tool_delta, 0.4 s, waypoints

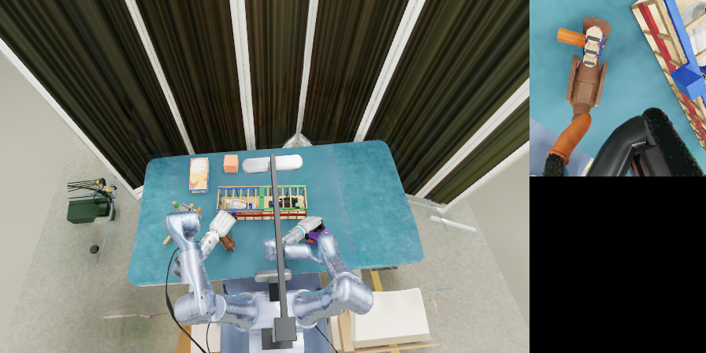R 211 1280 440, 7 100 -5, 46 1 89, 70, tips -43 81 128, -59 139 143, -43 77 79, -57 76 66, -73 78 57. L -187 1207 446, 20 98 5, 54 -15 83, 57, tips 16 85 129, 34 139 143, 30 84 80, 44 81 69, 59 84 56. Camera 1354, -2 86 51, 100 2 0

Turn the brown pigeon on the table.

R495495517495500505521t498495503i501506500l500500500 L485462520514519524510t500499501i500501500l500500500
